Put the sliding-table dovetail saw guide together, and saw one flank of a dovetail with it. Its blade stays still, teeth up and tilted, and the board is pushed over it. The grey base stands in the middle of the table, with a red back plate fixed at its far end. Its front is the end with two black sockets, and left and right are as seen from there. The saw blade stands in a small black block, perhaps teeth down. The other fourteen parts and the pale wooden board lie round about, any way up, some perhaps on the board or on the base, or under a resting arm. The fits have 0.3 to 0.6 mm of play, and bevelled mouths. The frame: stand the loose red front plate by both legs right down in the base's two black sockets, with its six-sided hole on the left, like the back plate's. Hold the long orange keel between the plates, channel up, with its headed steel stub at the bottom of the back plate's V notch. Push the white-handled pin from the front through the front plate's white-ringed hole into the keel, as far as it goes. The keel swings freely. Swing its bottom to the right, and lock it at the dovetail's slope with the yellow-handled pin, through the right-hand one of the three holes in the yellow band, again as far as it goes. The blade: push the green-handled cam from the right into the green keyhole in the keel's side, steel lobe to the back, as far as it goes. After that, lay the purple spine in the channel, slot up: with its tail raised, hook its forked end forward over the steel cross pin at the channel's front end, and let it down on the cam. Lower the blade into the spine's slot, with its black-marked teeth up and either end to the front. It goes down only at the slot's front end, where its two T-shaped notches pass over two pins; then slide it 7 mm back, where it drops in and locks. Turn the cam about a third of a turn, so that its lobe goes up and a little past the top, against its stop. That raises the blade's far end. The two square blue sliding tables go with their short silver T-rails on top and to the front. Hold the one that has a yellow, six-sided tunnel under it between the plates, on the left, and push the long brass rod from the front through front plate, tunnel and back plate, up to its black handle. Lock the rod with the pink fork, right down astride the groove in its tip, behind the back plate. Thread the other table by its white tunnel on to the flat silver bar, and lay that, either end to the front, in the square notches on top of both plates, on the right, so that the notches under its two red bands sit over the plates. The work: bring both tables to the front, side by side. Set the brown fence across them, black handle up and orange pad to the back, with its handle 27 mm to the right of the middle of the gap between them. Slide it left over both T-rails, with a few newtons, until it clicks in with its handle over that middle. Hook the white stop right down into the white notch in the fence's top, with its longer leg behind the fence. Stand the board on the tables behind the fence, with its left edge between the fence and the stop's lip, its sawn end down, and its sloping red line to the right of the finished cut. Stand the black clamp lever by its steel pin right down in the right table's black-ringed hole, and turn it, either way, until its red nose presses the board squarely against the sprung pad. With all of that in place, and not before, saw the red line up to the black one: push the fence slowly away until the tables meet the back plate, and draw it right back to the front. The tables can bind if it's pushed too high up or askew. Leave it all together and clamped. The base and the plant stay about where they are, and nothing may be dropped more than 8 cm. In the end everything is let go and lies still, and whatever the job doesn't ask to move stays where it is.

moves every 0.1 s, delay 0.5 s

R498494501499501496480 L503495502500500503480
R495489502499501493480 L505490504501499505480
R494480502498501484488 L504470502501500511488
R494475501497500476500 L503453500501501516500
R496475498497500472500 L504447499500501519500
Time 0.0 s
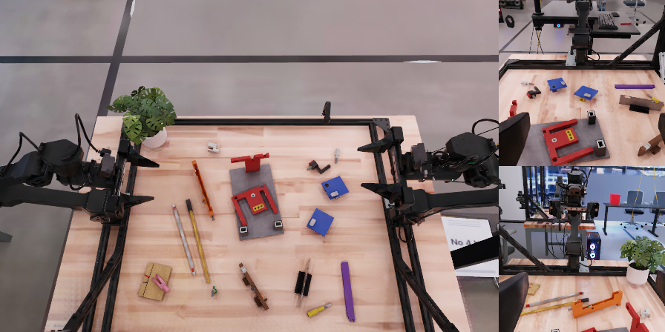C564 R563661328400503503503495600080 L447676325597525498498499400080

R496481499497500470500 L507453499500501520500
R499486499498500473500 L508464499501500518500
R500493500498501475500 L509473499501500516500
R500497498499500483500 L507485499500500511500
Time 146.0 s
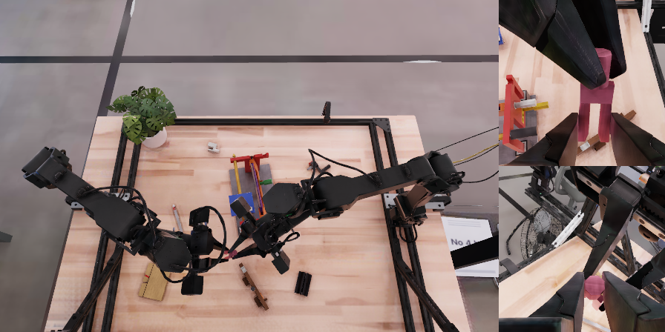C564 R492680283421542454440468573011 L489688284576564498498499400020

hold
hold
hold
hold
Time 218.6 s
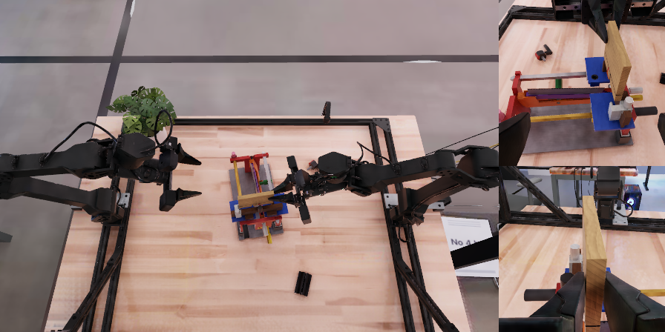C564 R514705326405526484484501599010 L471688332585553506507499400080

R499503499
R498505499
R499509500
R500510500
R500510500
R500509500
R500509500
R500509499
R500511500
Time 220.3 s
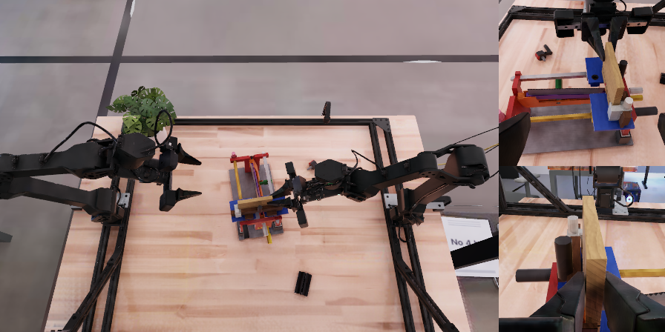C564 R514715326404525485485500599010 L471688332585553506507499400080

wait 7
R500500500500500500514
R500499500500500500512
R500500500500500500510
hold
R503499501
R506497501
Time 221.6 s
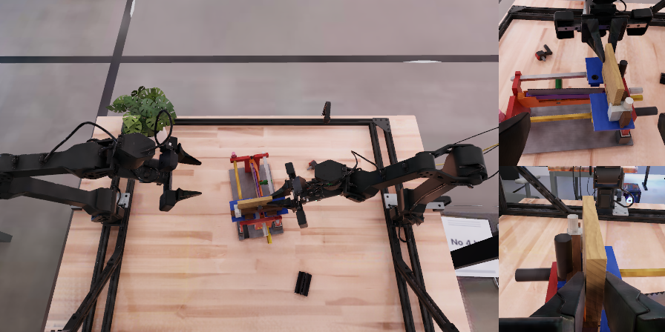C564 R514715326404525485484500599011 L471688332585553506507499400080

R514496502
R519494503
R515488507496503497505
R507482511491506494505
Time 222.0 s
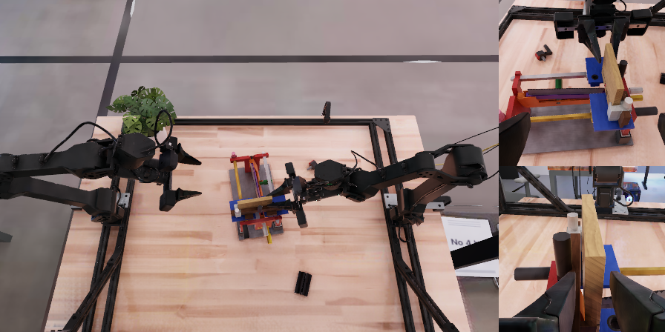C564 R514715326404525485485500599021 L471688332585553506507499400080

R501494522479514488500
R500510530470521482500
R503519533467526480500
R505521532468528481500
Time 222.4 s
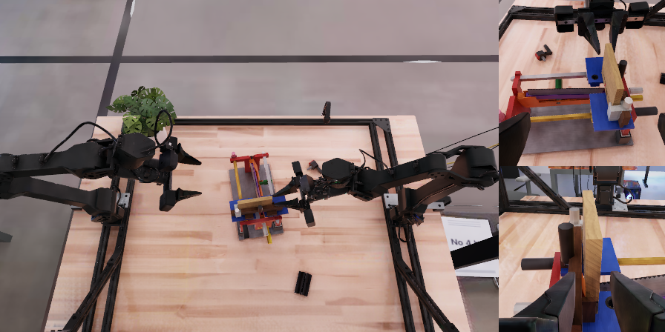C564 R519714327405526485485502599022 L471688332585553506507499400080

R509521532469530483500
R512521531469532483500
R517521530471534484500
R519520529472535485500
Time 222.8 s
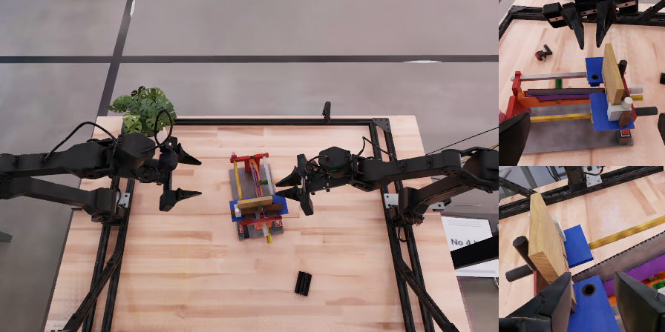C564 R521715336409542495510533594026 L471688332585553506507499400080

R522518528474536486500
R525517526475537486500
R529515523478539487500
R530513522480541487500
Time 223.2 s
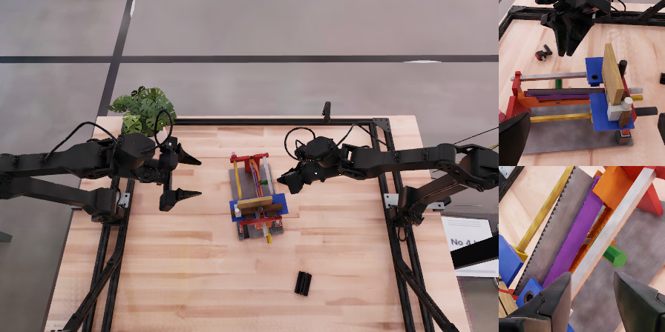C564 R525724348425565508557558559026 L471688332585553506507499400080

R532511520483542487500
R534511518484543487500
R532513515487538489500
R528515512490534490500
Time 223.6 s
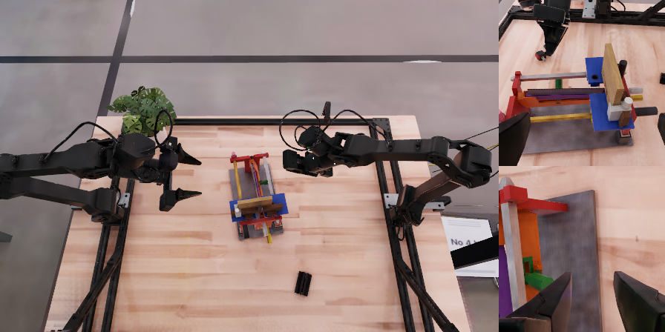C564 R535732359447583515584554500026 L471688332585553506507499400080

R517516507495520494500
R506515503499508498500
R500509501
R500503501
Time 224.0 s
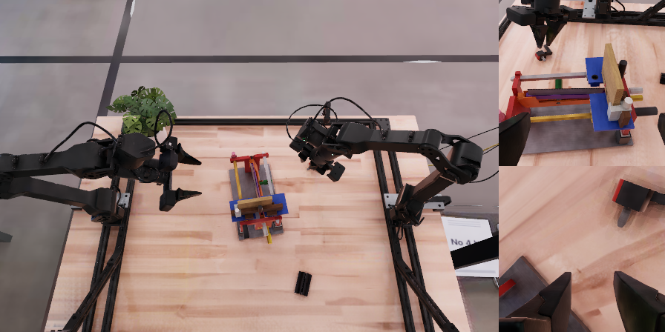C564 R548737366475595517575531441026 L471688332585553506507499400080

hold
hold
R499498501
hold
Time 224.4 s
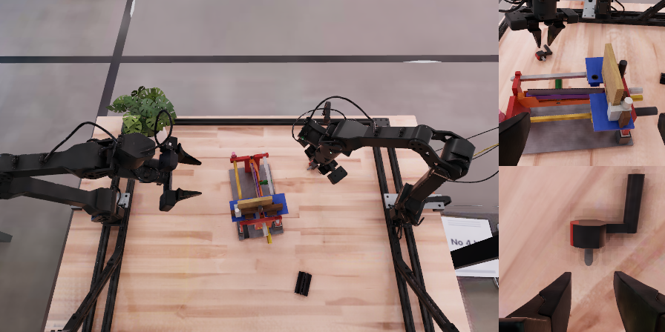C564 R555743368486598516560521423026 L471688332585553506507499400080

R499498501
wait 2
R498506501
R497513502500501500500
R496521503
R496525503499502500500
R498522503
R499517503
R499512501
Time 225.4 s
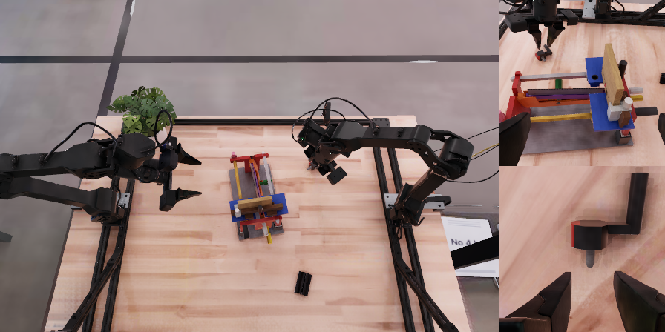C564 R554744369486598516560522423026 L471688332585553506507499400080

R499508500
R499504500
R501502500
hold
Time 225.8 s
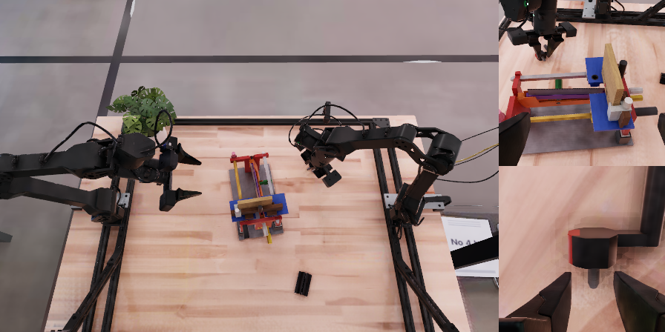C564 R553752370486598516558521422026 L471688332585553506507499400080

hold
hold
hold
hold
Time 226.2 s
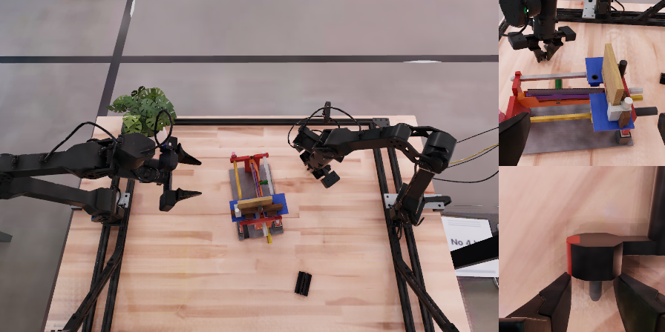C564 R552755370486598516558521422026 L471688332585553506507499400080

R500501499500500500474 L506496498500502501460
R500501500500500500474 L512490495501505501460
R500500500500500500486 L527479489501512501460
R500500500500500500493 L539472486501517501478
R500497500500500500493 L548471485501521501491
R500493500500500500493 L552473485501522500500
R500483501 L550479487501520499500
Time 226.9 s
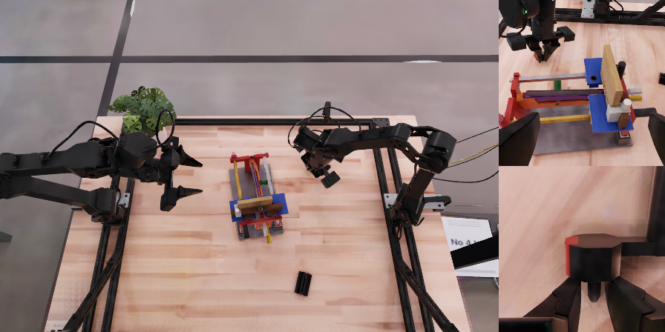C564 R552755370486598516558521421011 L472686331584553504505499400058

R500476500 L545484489501518498500
R493473498502494503493 L532491494500512499500
R487474494503488505493 L520495497500508499500
R474470485506474508493 L509498498500504499500
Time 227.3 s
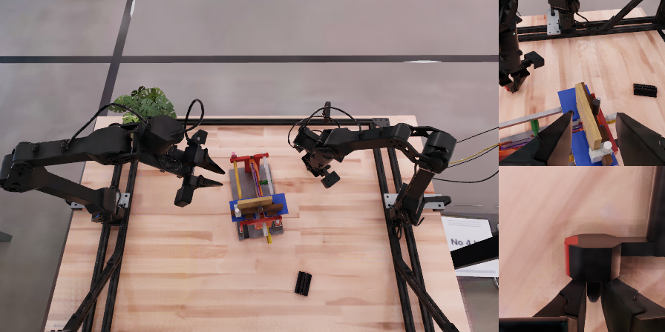C564 R553755370486598516558521421008 L489676326582555485482500402027

R464465479508464511493 L503500500
R462462473511460513493
R464461470512460514493
R469461467514461514493
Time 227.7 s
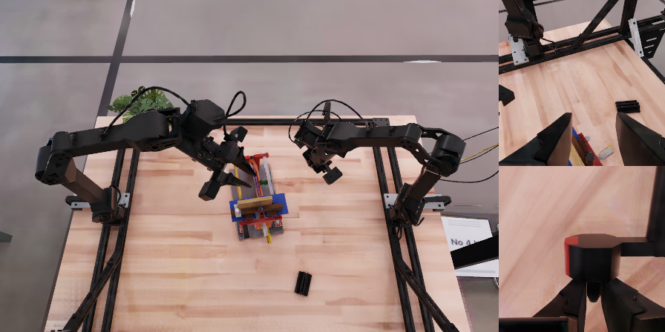C564 R551746370484597517562523425008 L504671323578554468461501408027

R471459465516461515493
R475460463517462516493
R478461461518463517493
R482463459519464518493
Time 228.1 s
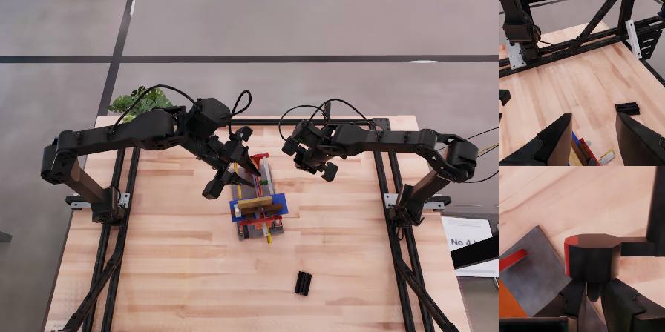C564 R538733361462591514584541464008 L506671323577553466459501409027

R485464458520465518493
R490465457521466519493
R493466457522468520493
R497467457522469522493
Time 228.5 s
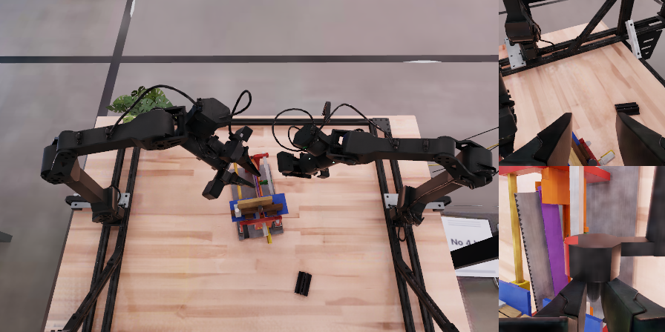C564 R526717347438578504577560521008 L506671323577553466459501409027

R501468456523470523493
R504470461521474522493
R506473465519478521493
R505482477512485515493
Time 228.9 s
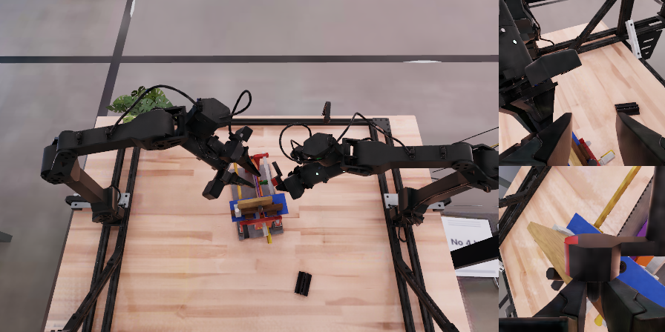C564 R520704330422561488538563568008 L506671323577553466459501409027

R504488485508491509493
R502494494503496504493
R501498498
hold
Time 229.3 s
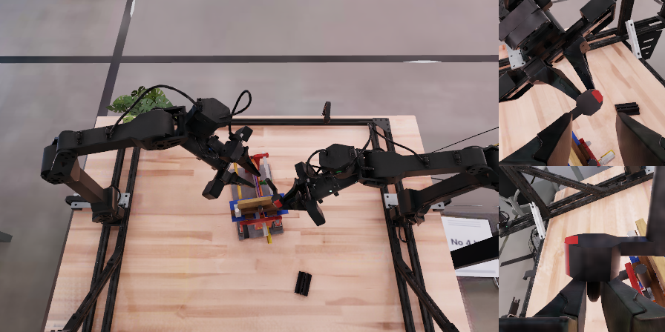C564 R520691314414541470489543590008 L506671323577553466459501409027

hold
hold
hold
L506504498
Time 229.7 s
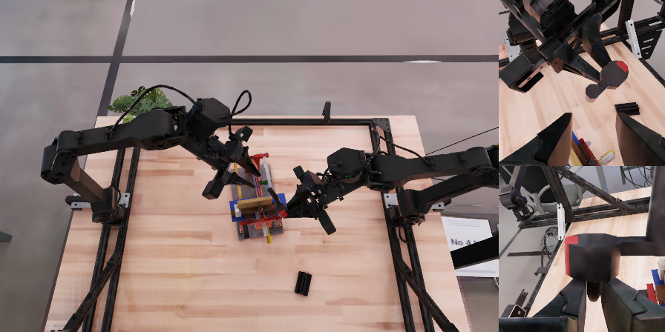C564 R522687308414535462473532591008 L506671323577553466459501409027

L511507495500500501500
L516511493
L519511492500500502500
L517511493
L513508495
L509506497
